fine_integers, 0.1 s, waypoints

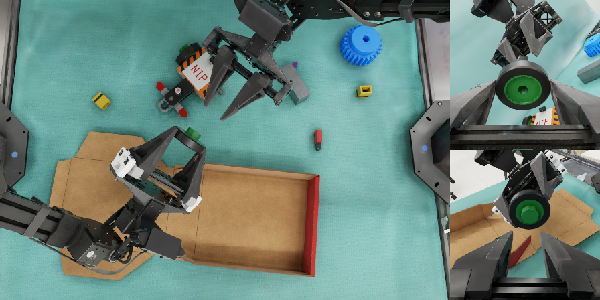R 43 9 184, -74 62 -27, 64 77 -1, 29. L -12 58 166, 75 -61 25, -31 -67 -68, 60. Camera -160 13 786, 22 -2 -98, -1 -100 2
4286,894,18360,-6475,-17509,-4726,2868,-1218,5757,16595,-14013,12501,-24293,5964

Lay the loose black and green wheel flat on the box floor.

3756,1430,18054,-6869,-17344,-4316,4018,-1216,5761,16592,-14044,12481,-24276,1895
